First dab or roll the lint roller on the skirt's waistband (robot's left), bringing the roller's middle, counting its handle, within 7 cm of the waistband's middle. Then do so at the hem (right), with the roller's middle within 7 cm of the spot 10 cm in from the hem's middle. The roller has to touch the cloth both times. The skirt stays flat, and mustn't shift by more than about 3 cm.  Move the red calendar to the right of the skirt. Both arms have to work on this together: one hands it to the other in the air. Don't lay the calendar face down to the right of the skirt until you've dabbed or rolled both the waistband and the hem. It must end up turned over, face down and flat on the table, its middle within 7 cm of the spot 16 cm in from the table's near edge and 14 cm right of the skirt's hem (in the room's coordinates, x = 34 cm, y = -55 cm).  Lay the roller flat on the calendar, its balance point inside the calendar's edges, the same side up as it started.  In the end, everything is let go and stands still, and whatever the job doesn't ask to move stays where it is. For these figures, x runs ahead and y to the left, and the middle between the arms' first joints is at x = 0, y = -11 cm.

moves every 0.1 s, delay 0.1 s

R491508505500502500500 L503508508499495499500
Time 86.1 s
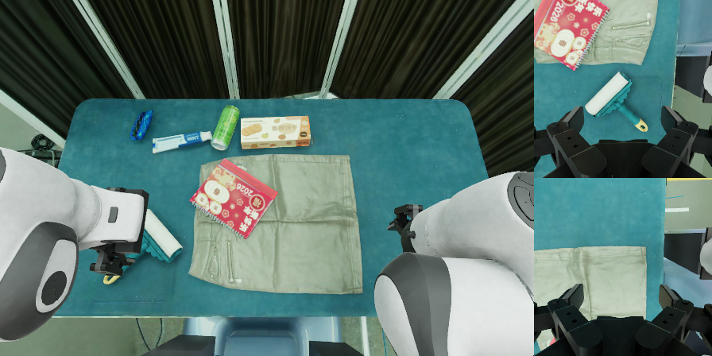C569 R562644263501600499494499400085e556558146 L436642270501600502499502400085e431559150

R483516509500504500500 L506516517498490499500
R465533518500509500495 L513533534496481497494
R450549525499512501495 L519548547494475496494
R441561529498514501491 L523558557492470495490
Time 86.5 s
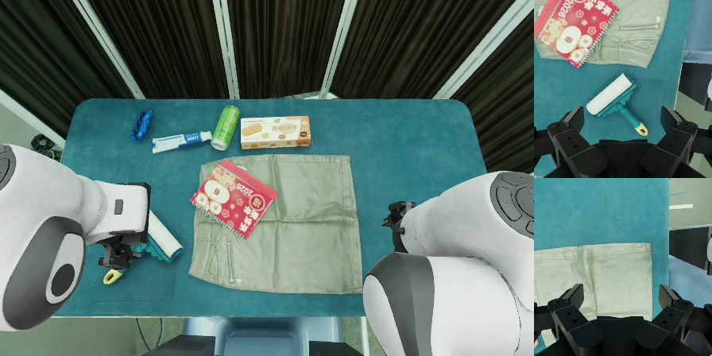C569 R558647266501600502489502401082e555557149 L437645275502600503510503401082e432557156

R439566530497515501500 L523563563491468495500
R439566531496515502493 L522563565490467494492
R440565532497515502500 L522562566491467494500
R439562533497516502493 L522561566491467494493
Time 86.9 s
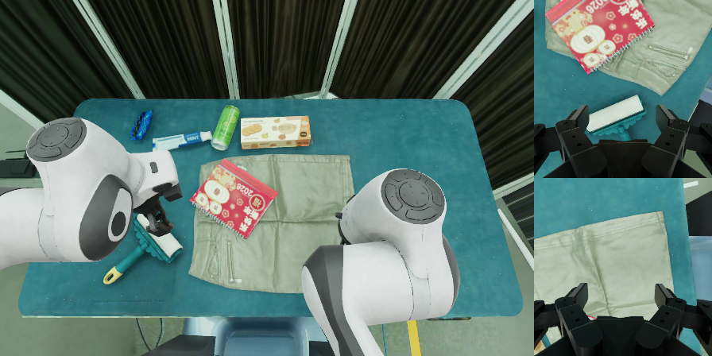C569 R541663274502600502476503403074e554552165 L443662290506600499541496409072e434551181

R438560535497516503500 L523560565492467494500
R437560536497516503493 L524559565492467493492
R438561537497515502500 L524559565493466493495
R439563537497515501493 L524560565493466493492
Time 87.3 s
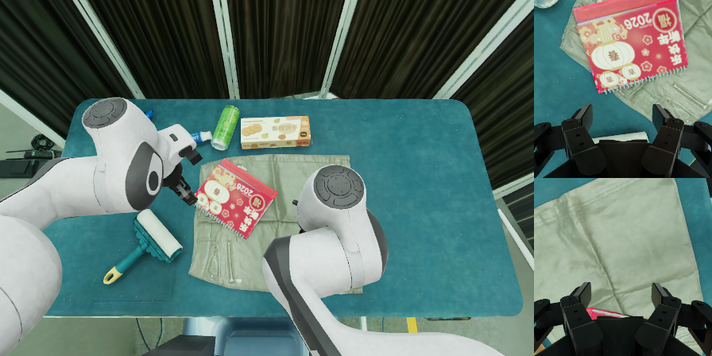C569 R523679283501600502460503408067e551551188 L449678307512599495568488427064e435554209

R439564537497515501500 L524560565493466493500
R446556533497513502494 L522552556494471494494
R455548528498511502500 L520544548495476495500
R472533520498507501500 L516529532497485496500
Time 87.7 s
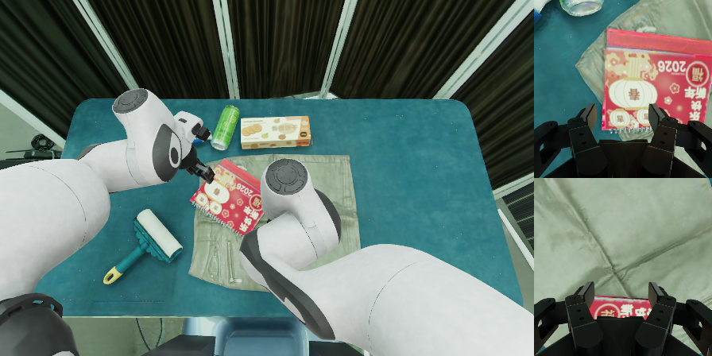C569 R506695291500600501448501415060e549556211 L454694324519598494586481453057e436563230

R487519514499504500500 L512515519498491497500
R497509509 L509506510499495498500
R501504506 L507501505500497498500
R501503504 L507500503
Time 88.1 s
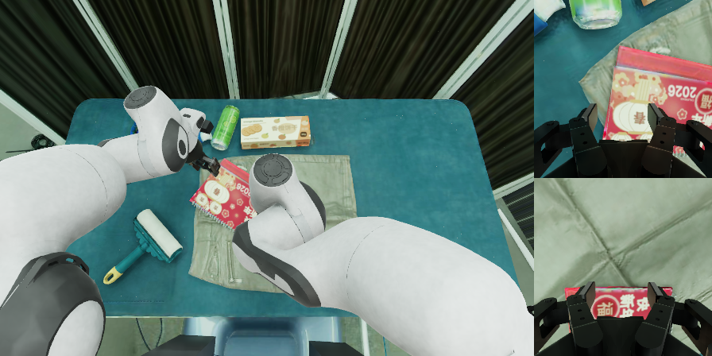C569 R501700295498600499444499417059e548561221 L456699329521598494589479461056e436568238

R501504502 L507501501
R500504501 L506502501
R500504501 L504502500
R499504501 L502502501
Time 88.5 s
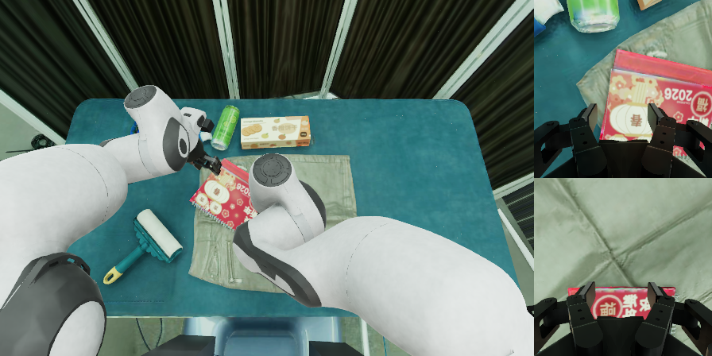C569 R501700295500600500444500417059e548561221 L457699330522597495590477462056e436568238

R499503501 L500502501
R499502501 L499502501
L499502501
hold
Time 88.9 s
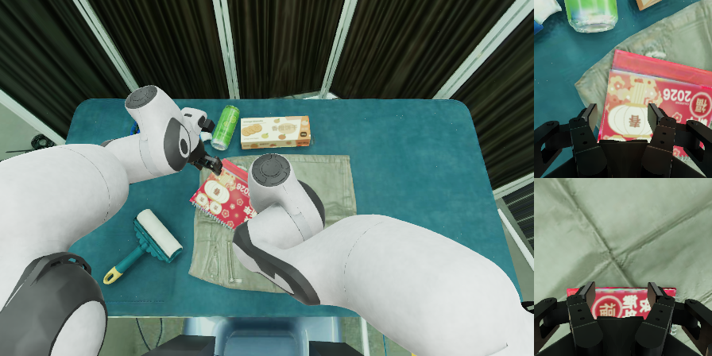C569 R501701295500600500444500417059e547561221 L458699330522597494590477462056e436568238

hold
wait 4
R500505499 L499506499
R499512498 L499512497
R498519497 L499518496
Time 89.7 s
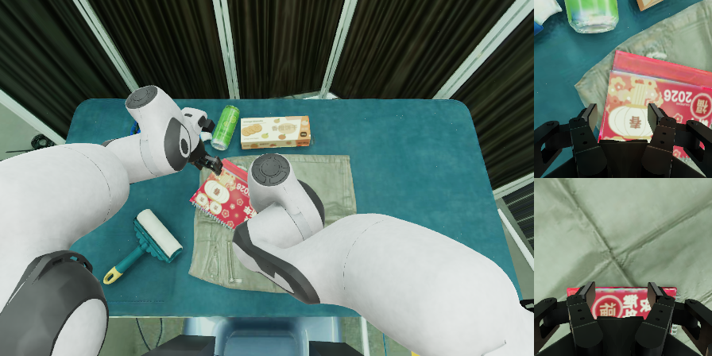C569 R501701296500600500444500417059e547562222 L458700330522597494590477462056e436569239

R497523496 L499522494
R497524496 L500521493
R497521497 L500518493
R498517498 L501514493
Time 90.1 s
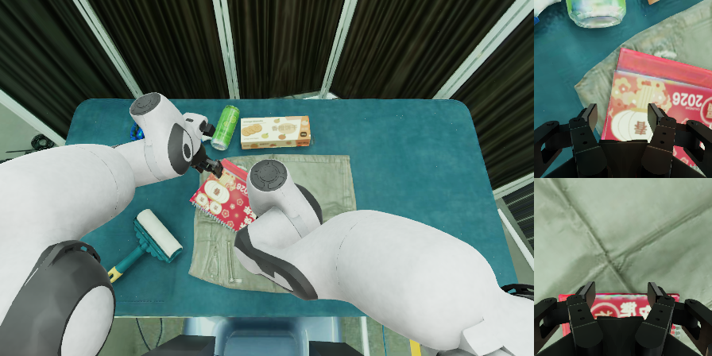C569 R501707294500600499444500417059e547564225 L457706330522597494590477464056e436571241

R498513499 L501510493
R498511500 L501509493
R497510500 L501508493
R497510500 L501509493
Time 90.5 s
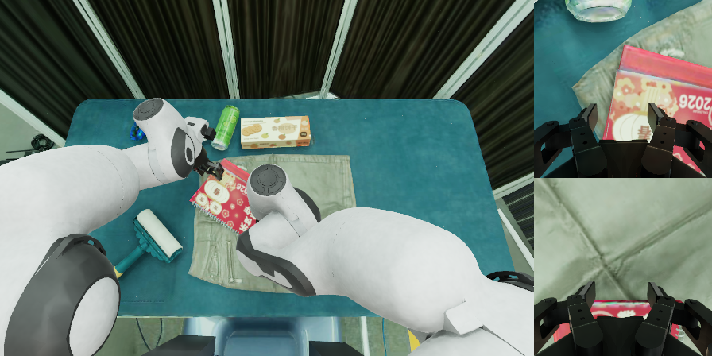C569 R501711294500600499444499417059e546566228 L457709329522597494591477465056e437573243

R497508501 L501507493
R498506501 L501505493
R498503502 L501502494501503500500
R499502503 L501500494501503500500
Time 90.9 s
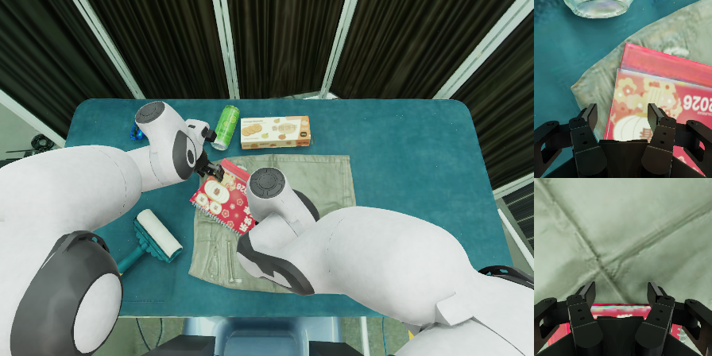C569 R500713293500600499444499417059e545567229 L457711329522597494591477465056e437574244

R498501503 L501499494501503500500
R498501502 L501499494501503500500
R499501501 L501499494
L500498495
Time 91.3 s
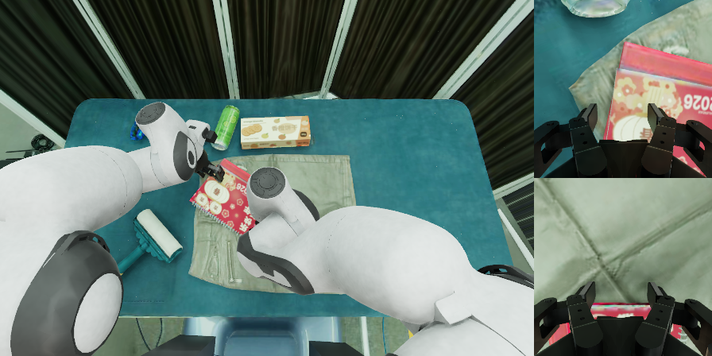C569 R500713294500600500444500417059e545567229 L457712329522597494590478463056e437574244

L500498496
L500498496
L500498496
L500498497
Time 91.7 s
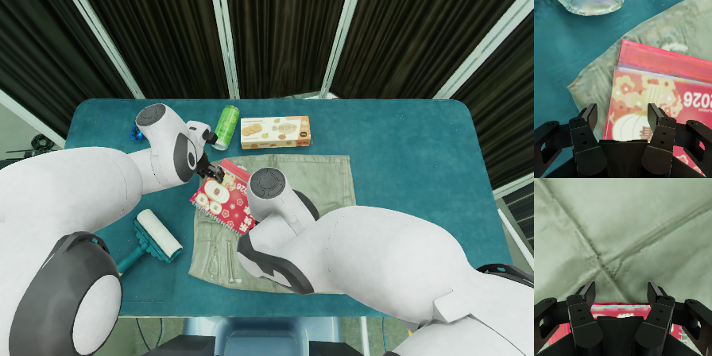C569 R500714294500600500444500417059e545567229 L457712328522597495590478462056e437573244

L500498499
L500498501
L500498502
L500499502
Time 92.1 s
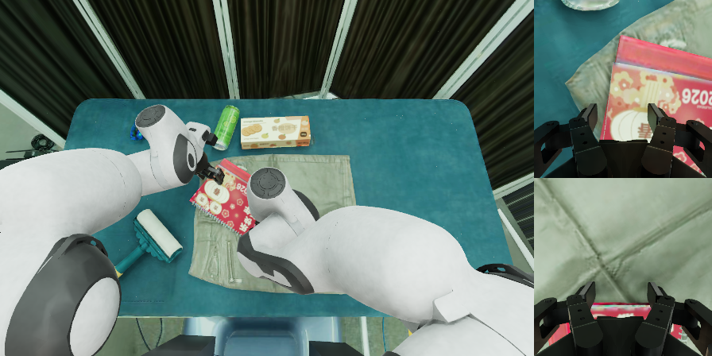C569 R500714294500600500444500417059e545567229 L457711327522597494590478462056e437573243

hold
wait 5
R500500500 L502500500
R499500500 L503501499
R499500501 L507501497
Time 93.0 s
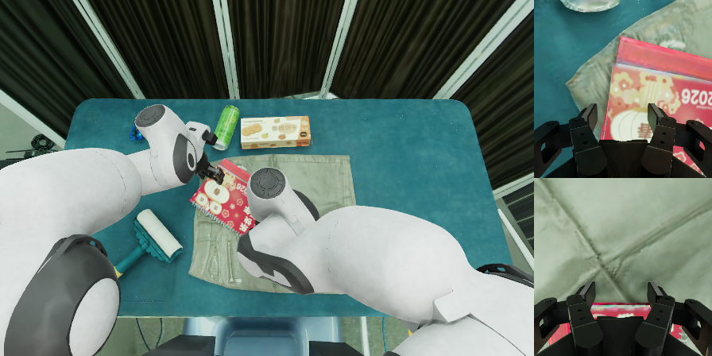C569 R500714294500600500444500417059e545567229 L458711327522597495590478462056e437573243

R498500501 L510502494
R498500502 L513502492
R498500502 L514503490
R498500502 L512502490
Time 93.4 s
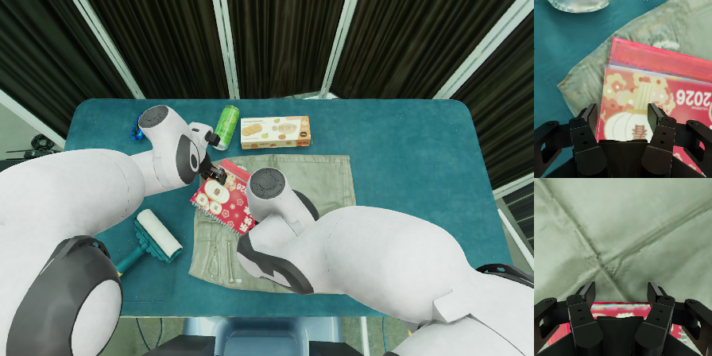C569 R500714294500600500444500417059e545567229 L460711326522597495589477461056e437573243

R498500502 L511502489
R498500502 L508501490
R498500502 L507501491
R498500502 L507498491495498498500
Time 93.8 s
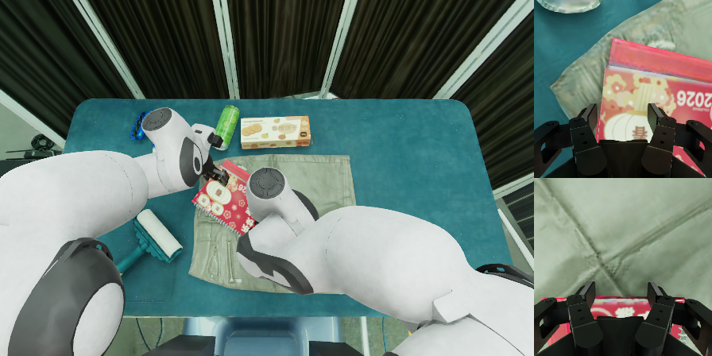C569 R500714294500600500444500417059e545567229 L461712326522597495589478461056e438572243

R498500502 L507495491491499497500
R498500502 L508489491484499494500
R498500502 L508484493478499491500
R496499503 L509482495474499489500
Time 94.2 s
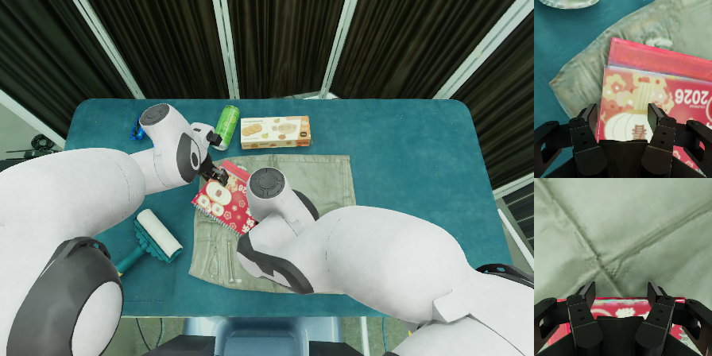C569 R500714293500600499444499417059e545567229 L461710325524596489589473462056e437573243

R496499504 L510485496473500488500
R495499504 L511489498472500488500
R495499504 L512492499472500488500
R495499504 L512494499473503489500
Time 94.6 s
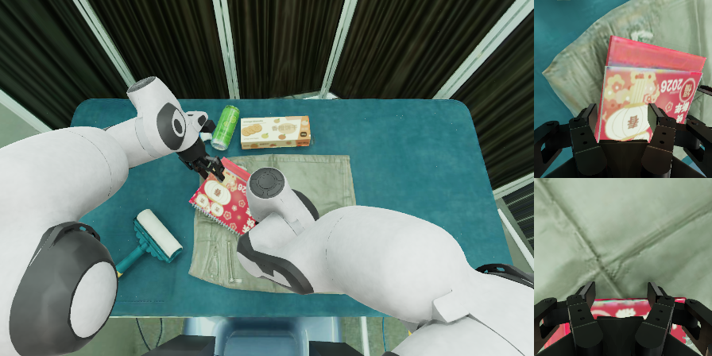C569 R500714293501600499444499417059e545567229 L461701324534588468584456469056e434576247

R495499504 L513493498474505489500
R495499504 L513493496477510490500
R496499504 L513492494480515490500
R496499504 L513492492483519490500
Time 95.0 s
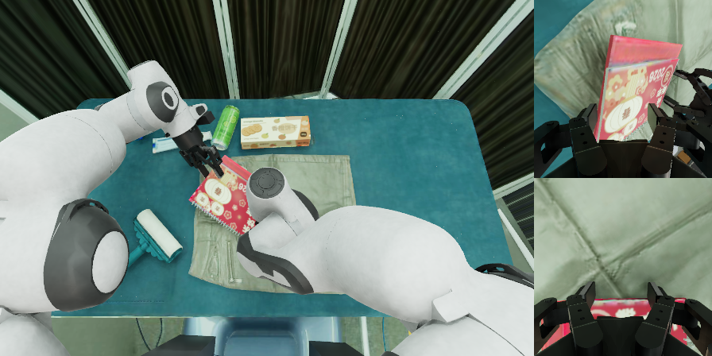C569 R500714293501600499444499417059e545567229 L462696325540576448577441474056e431587255

R495498504 L511492489484522490500
R495498504 L511494487486520488500
R495498505 L511497487487517486500
R494498505 L509503489490512489500
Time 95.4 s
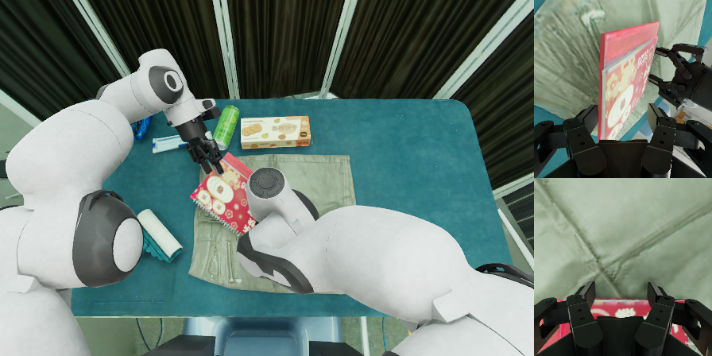C569 R501714293501600499443499418059e545567230 L464691323537564433563430468056e431597260

R494498504 L505505492493508487490
R496499501 L500503495495505484490
R500500498 L495501498496502487491
R503501496 L493499500496500489491
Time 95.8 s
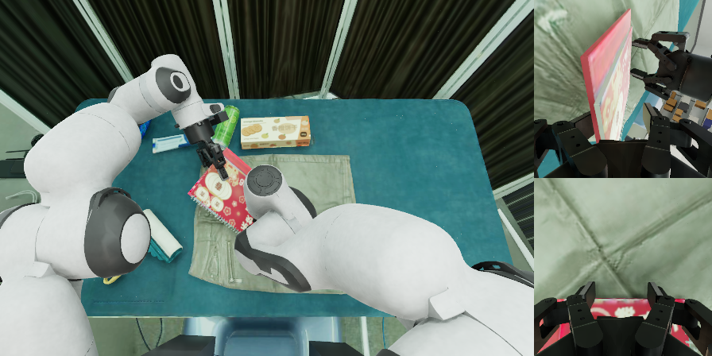C569 R498713295500600500443500418059e544568230 L468691320539555426549419466046e430603263

R504501496 L494499500495500490491
R504501496 L496501500494500493480
R504501496 L496504500494500496488
R504501496 L496507501494499498478
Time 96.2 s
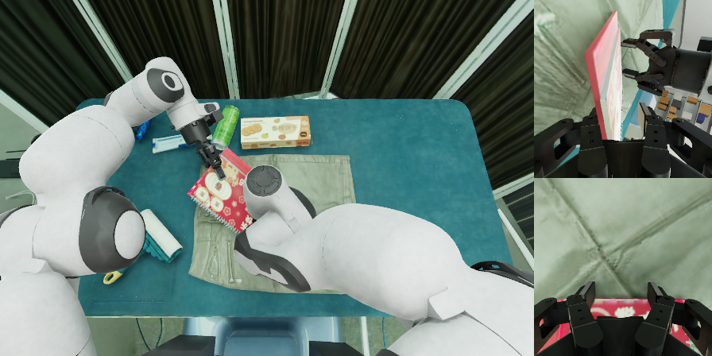C569 R498713295500600500443500418059e544568230 L468690320544549425540414468031e428606264

R504501496 L495507502494499498488
R504501497 L495506502494499499484
R503500498 L495505502495499499494
R502499498 L495504502496498500487
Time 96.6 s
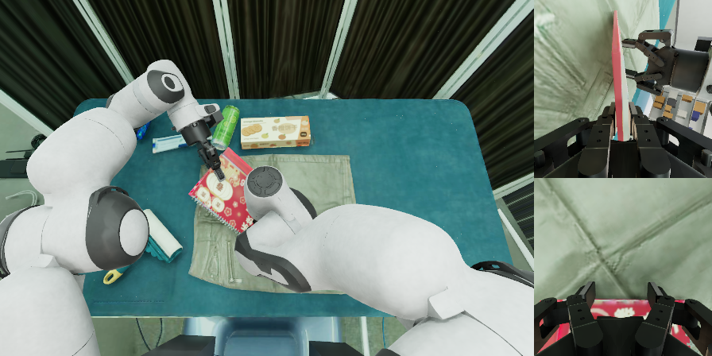C569 R499714295500600500443500418059e544568230 L468691320545546424538413470011e427610265

L495501501496499500491
R499498499 L495500501496499501491
R499498499 L495500501496499501491
R499498499 L495500501496499501491
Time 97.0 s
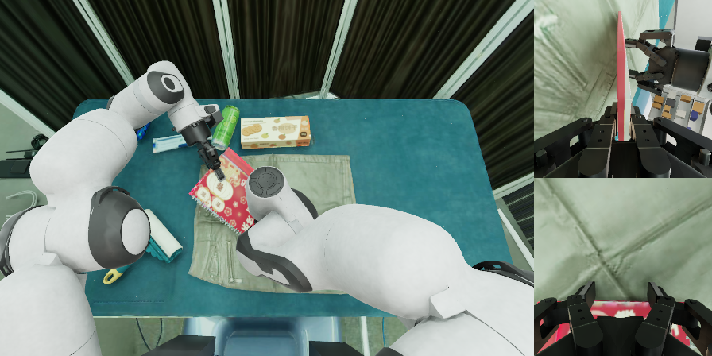C569 R499714295500600500444500417059e545568230 L468692320546545424538412471009e427612266

R500498499 L495500500497499501491
L496500500497499501491
L497500500
L498500500
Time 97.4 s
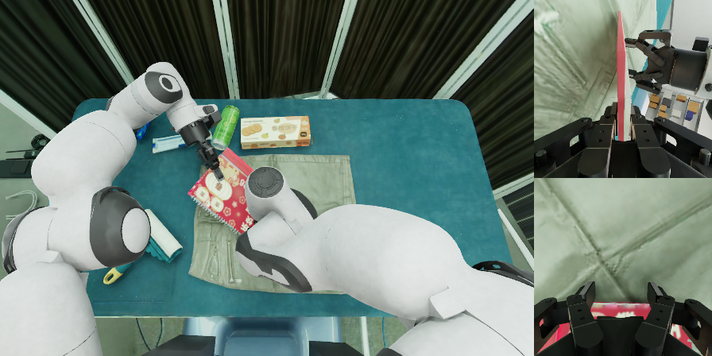C569 R499714294500600500444500417059e545568230 L467692320547543423538411474009e426614266

hold
hold
hold
hold
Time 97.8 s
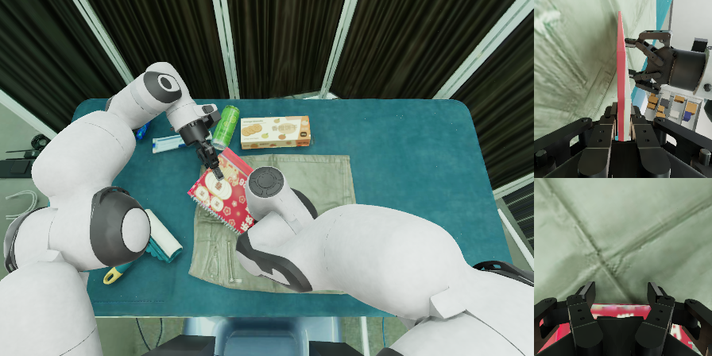C569 R499714294500600500444500417059e545568230 L467692321547542423538411475009e426615266

L498501499
L498501499
L498501499
hold
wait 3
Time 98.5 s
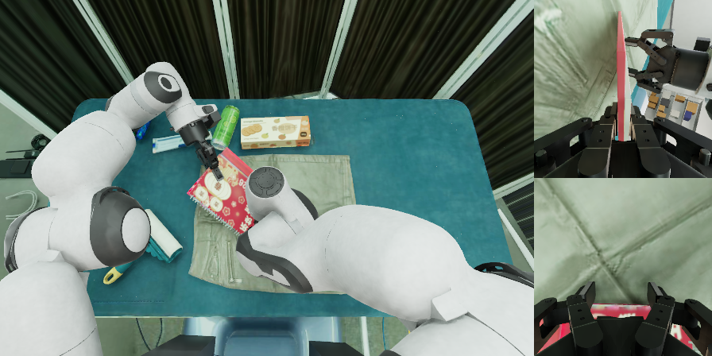C569 R499714294500600500444500417059e545567230 L466692321547543423539411474009e426615266

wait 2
R504491497 L501493499
R510482493 L501486499
R518468488501500501500 L501475499502500499491
R526456484501499501500 L501466498504500498491
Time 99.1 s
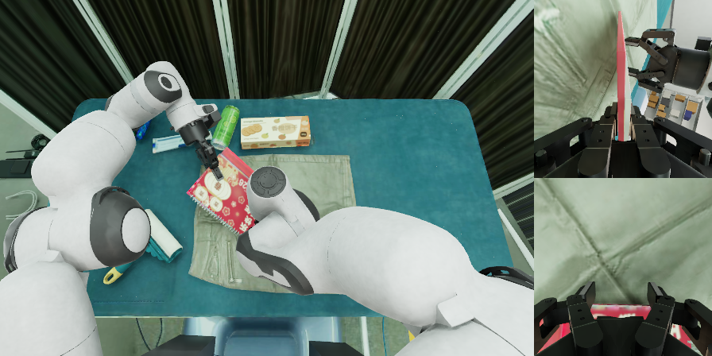C569 R500712294499600500444499417059e546566227 L466691321546543422538411474009e426614266

R527454485504498506500 L503465495509501492491
R526456487507497509500 L505467490514502487491
R522463491509497513500 L507474486520502480491
R519470495511496515500 L507480482523501477491
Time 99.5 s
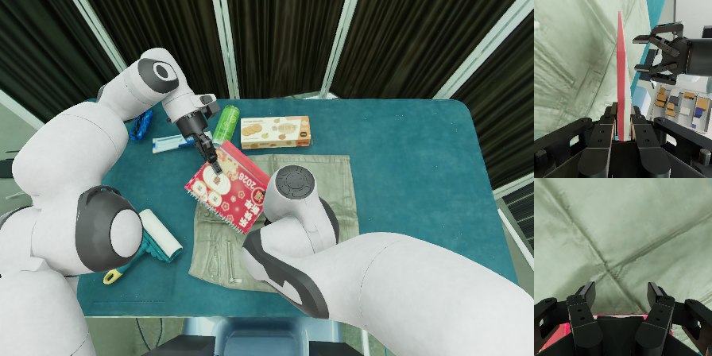C569 R506699291490599502445496417059e550558215 L467682322546548425532413464009e426605263

R517474497511496516500 L508482478525501474491
R515475500512496516500 L509482476525500473491
R514473501512495515500 L509482476525500473491
R512471503512495515500 L510483476525500474491
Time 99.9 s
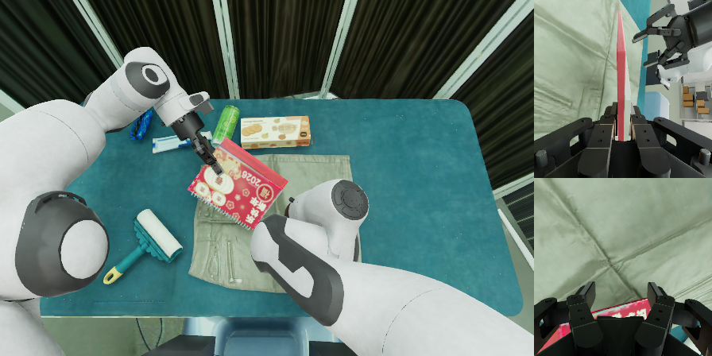C569 R511692289471595511449494414059e551554203 L469677319554554435509420441009e422590256

R510470502511495516505 L510483478526500474491
R508469502510495517505 L510483479527499474491
R509468502510495518506 L510483480527499474491
R510468502510495519500 L509484481527499474491
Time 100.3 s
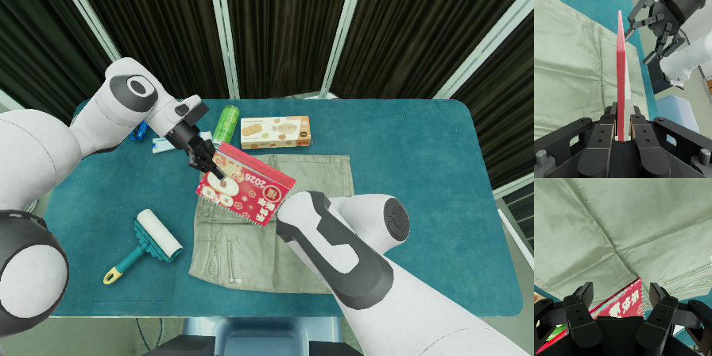C569 R515685289454587520454496412064e550552195 L472672315565554446487438422009e419578247

R510468502510495519500 L508484482527499474491
R511468502509495519500 L508484483527499475491
R510468501509495519500 L507484485527498475491
R510468501510495520500 L507484486527498475491
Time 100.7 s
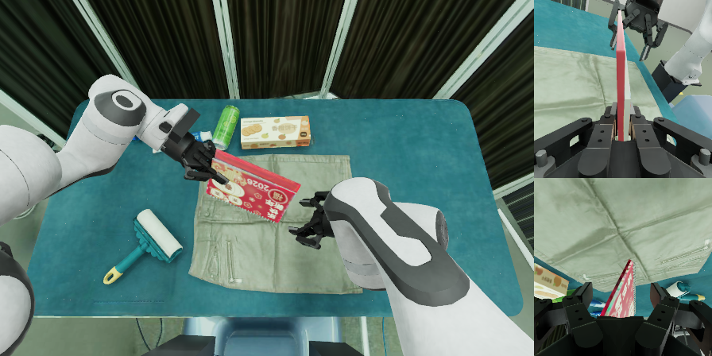C569 R518678289440576525458497409066e551551189 L475668311575548455472462412009e418571239

R510469501510496520500 L506487488524498479491
R511470501510496520500 L504489490520497483491
R509472502509496518500 L503493495513496489491
R508474502509496517500 L502496499508495493491
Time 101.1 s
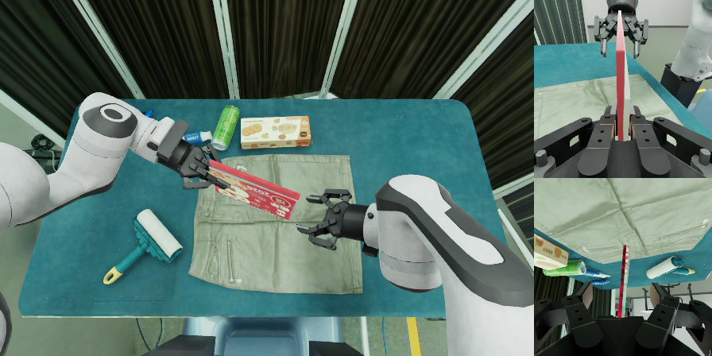C569 R522668289423557529464498407066e554550187 L477664306584539463462493408009e417567234

R499483505506497513500 L501497501504494496491
R492492506504498510500 L500498503503494497491
R483503509501498506500 L500498503502494498491
R477511510500498504500 L500498503502494498491
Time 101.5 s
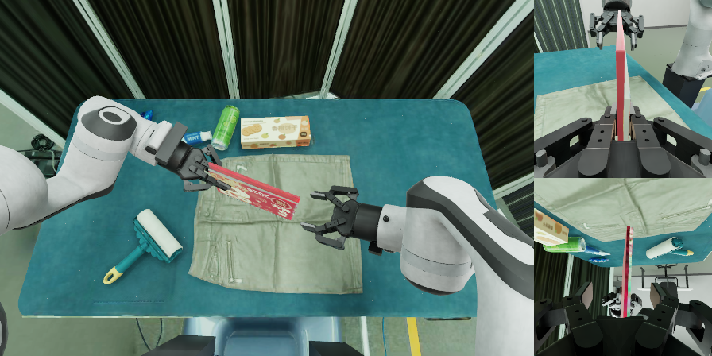C569 R523662290416544532465501406066e555550188 L478663306585538464462498408009e417567233

R472517512499498503491 L499498501502495498491
R469520514498498502491 L499499499501496499491
R474520515498498500489
R478518516
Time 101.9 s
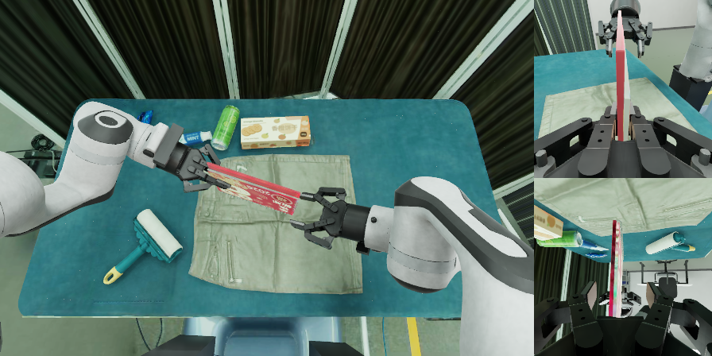C569 R516664290415542532466502406057e555551190 L477663306587537469467500406009e417566232

R486513516
R491510515 L501499502
R494508514 L501500502
R495507513 L500500502
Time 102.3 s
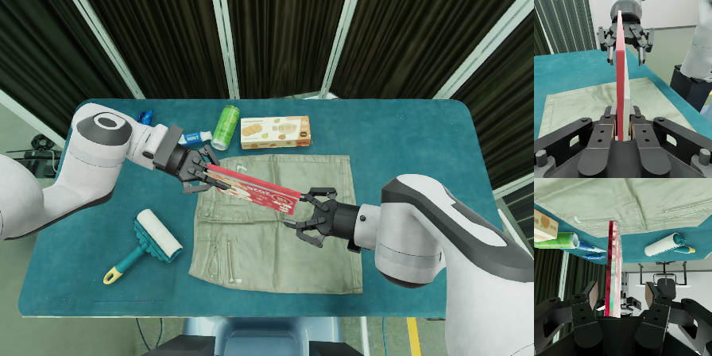C569 R513666291415542531467502406054e555551193 L477663306587538469467500406009e417565231

R495507512 L500500502
R495508510
R496508507 L500500502
R498506504 L500500502
